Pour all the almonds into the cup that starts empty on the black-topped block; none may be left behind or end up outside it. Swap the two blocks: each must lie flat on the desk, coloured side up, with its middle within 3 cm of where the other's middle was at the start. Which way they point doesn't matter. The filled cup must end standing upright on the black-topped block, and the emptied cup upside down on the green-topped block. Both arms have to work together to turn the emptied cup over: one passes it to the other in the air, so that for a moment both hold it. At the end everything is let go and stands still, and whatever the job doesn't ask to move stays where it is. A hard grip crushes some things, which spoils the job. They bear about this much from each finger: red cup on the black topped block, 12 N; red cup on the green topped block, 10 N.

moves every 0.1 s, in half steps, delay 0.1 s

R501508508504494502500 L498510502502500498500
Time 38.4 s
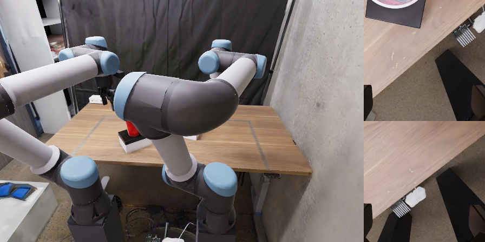C531 R540612465500600499572499431085 L417611471502600499570498429085

R499516514508486501500 L498520504
R498538532518468505500 L495542508504504494500
R497554544527456506500 L493558509506506494500
R499574562537440509500 L489580513509508489500
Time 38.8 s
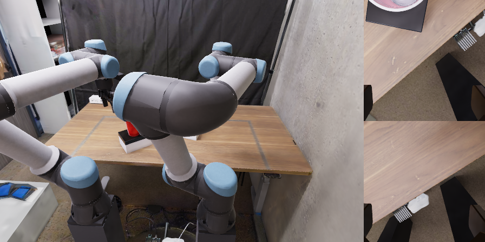C531 R540616469498600506580505441085 L416615472504600502569498428085

R497582570541432511500 L487590515509508489500
R498590574543426511500 L485604517511508485500
R496590575543428511500 L485610517511508485500
R496590573543428511500 L485616517513510485500
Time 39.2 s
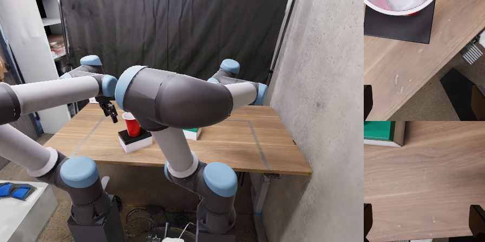C531 R540631482484595529596521483085 L414631476512599508565498424085

R496590573541428513500 L483616519513510485500
R496590573541428513500 L483616519511510485500
R496590573543428513500 L483616517511510485500
R495588571543428511500 L485608515511510487500
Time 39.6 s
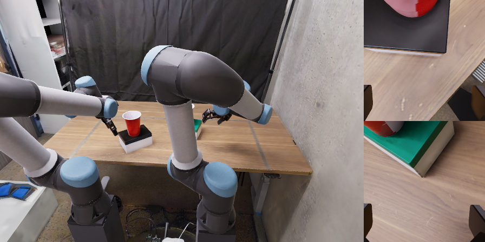C531 R539647497461583541590526534085 L412652480523596516560499420085

R495588569543428511500 L487600513511508487500
R495586569541430511500 L489584511507506489500
R495584567541432511500 L490574507505506492500
R496574558537440509500 L492552503504504494500
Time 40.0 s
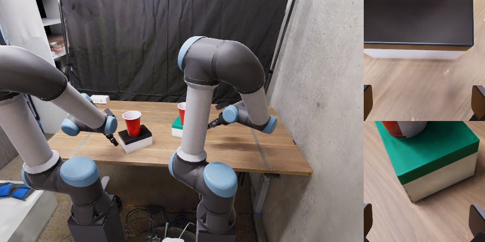C531 R538662510438568538563515576085 L410668483531593521556500417085

R496564550533446510500 L494540500502504496500
R496544532521462506500 L498520498
R496530522514474505500 L500512496
R494514506504490502500 L500504494
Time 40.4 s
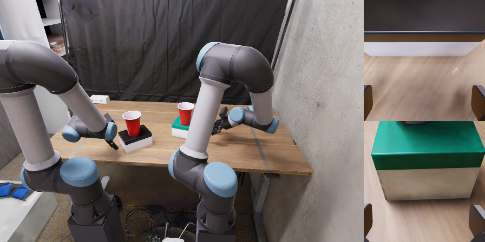C531 R538672518424559529536501593085 L409674484534592522554500416085

R496508502 L500504494
R496502496 L500504494
L500502496
R496502498
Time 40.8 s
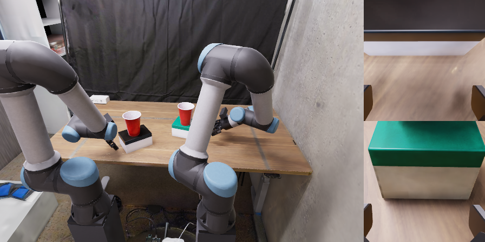C531 R538674519423558527533500594085 L409674484534592522554500416085

R496502498
hold
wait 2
R488502505
R477504512
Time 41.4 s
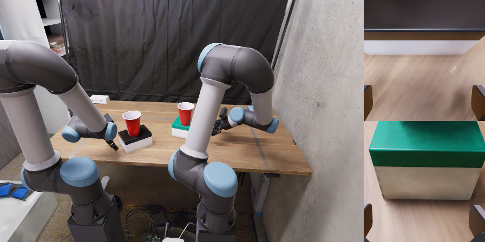C531 R538674519423558527533500594085 L409675484534592522554500416085

R460508521
R452510528
R450508526
R455504519
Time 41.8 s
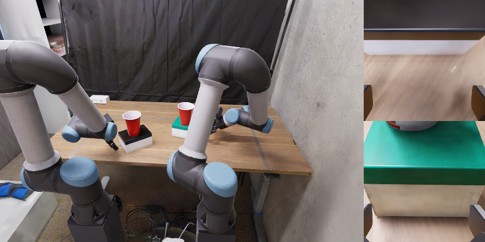C531 R531675523423558527533500594085 L409675484534592522554500416085

R451502518
R443502520
R428502526
R420502528
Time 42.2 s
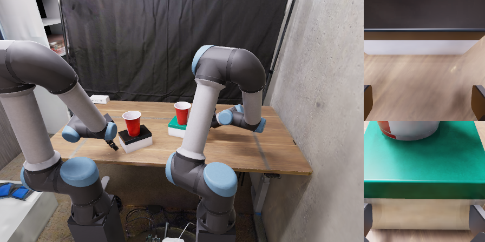C531 R521675527423558527533500594085 L409675484534592522554500416085

R414502529
R416502529500500502500
R416500531
R416500533
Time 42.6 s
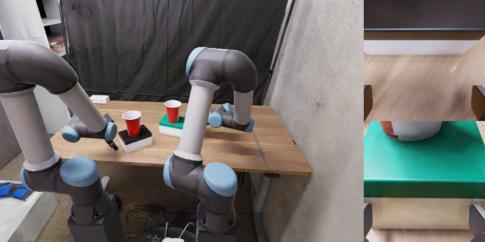C531 R506675532423557527533501594085 L409675484534592522554500416085

R414500533
R416500533502498500500
R426500532502492502500
R438500531500486502500
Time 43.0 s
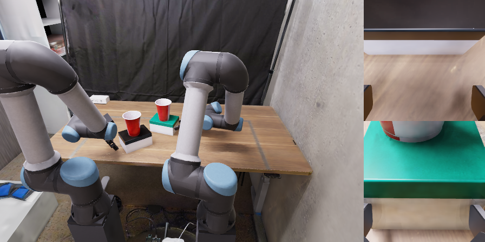C531 R491675538422557526532500595085 L409675484534592522554500416085

R456500525500484500500
R465500519500486500500
R454500522502482500500
R436502529500476500500
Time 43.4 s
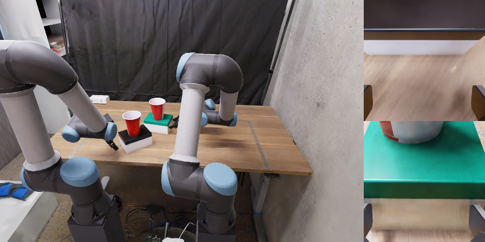C531 R482675542420557519524501597085 L409675484534592522554500416085

R418502532500470500500
R416502531500468500500
R414500525502468500500
R413500523502468500500
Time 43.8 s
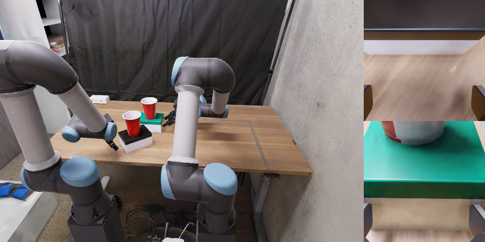C531 R466675548417556502503500600085 L409675484534592522554500416085

R413502515500470500500
R415502513500470502500
R438498507500478500500
R460492505500484500500
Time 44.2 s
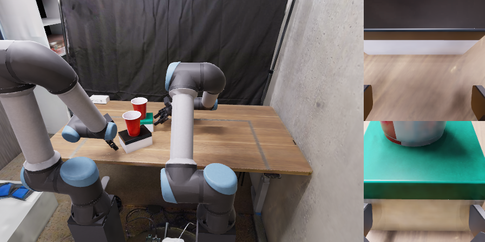C531 R451675550418556487485500599085 L409675484534592522554500416085

R494464504500494500500
R512440505
R521418506498496506500
R517414507497492514500
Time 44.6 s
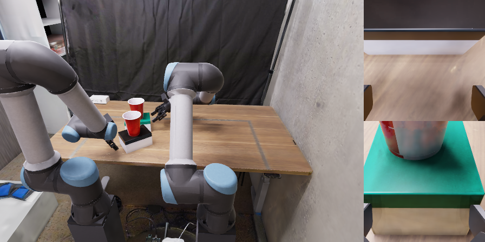C531 R451668550418555484482501598085 L409675484534592522554500416085

R503424508496484524500
R492436507494482533500
R487450507493480535500
R486458505490480533500
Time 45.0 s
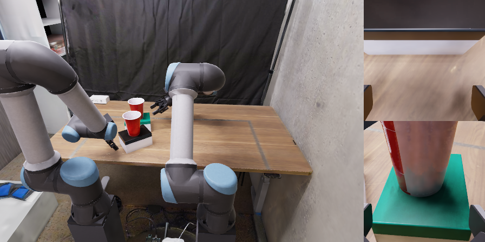C531 R451655551413541474472502596085 L409675484534592522554500416085

R488468505492482527500
R490474503494486525500
R494484502497492516500
R496490502499494510500
